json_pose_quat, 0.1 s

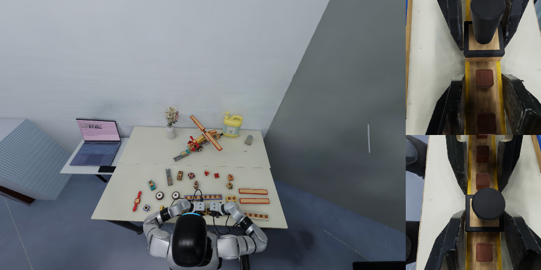R 198 -79 25, 1 70 -71, 100 -3 -1, 31. L 199 -39 11, -3 -72 -69, -100 4 -1, 31. Camera -57 -44 1066, 65 2 -76, 3 -100 -1
{"right": {"position": [0.198, -0.079, 0.025], "rotation": [0.269, -0.665, -0.643, -0.270], "gripper": 0.031}, "left": {"position": [0.199, -0.039, 0.011], "rotation": [0.280, 0.636, -0.665, 0.273], "gripper": 0.031}}

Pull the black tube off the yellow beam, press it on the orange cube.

{"right": {"position": [0.201, -0.072, 0.035], "rotation": [0.272, -0.647, -0.652, -0.288], "gripper": 0.000}, "left": {"position": [0.195, -0.026, -0.006], "rotation": [0.269, 0.660, -0.660, 0.239], "gripper": 0.000}}
